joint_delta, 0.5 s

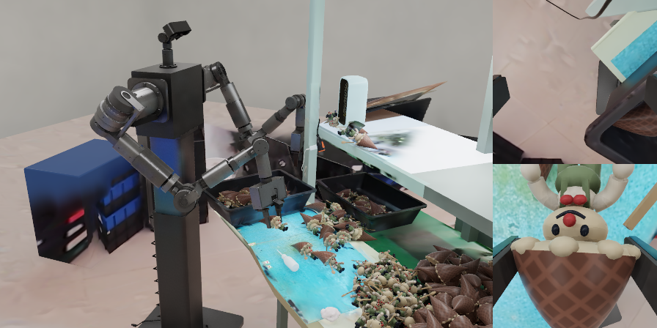R joints 138 -98 -113 -76 1 113 45, 499 -153 100, 24 -11 -96, -38 -93 1, 59. L joints -115 -88 105 -110 -12 134 -21, 448 417 146, -2 0 -100, -1 -100 0, 80. Camera 938 -1679 910, -32 88 -34, 94 34 0

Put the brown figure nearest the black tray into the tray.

R535505493479528546512459
